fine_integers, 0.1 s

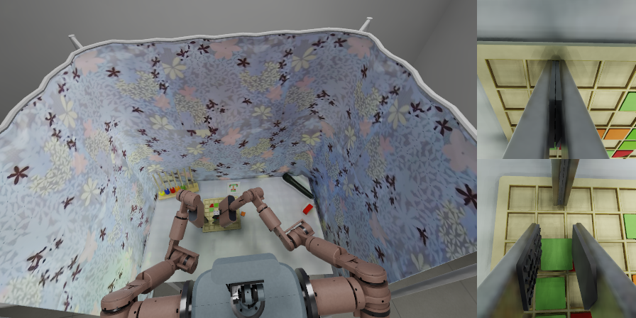R 470 133 35, 5 58 -81, 100 -1 6, 22. L 476 190 21, 1 -21 -98, 100 0 1, 0. Camera -78 10 1220, 64 -4 -77, -9 -100 -3
47003,13334,3517,-18738,-18947,-6678,2243,47555,19012,2142,21012,21052,-2181,0

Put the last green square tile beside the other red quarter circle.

46950,13427,3414,-18700,-18944,-6852,1162,47539,19032,2145,21017,21066,-2198,0
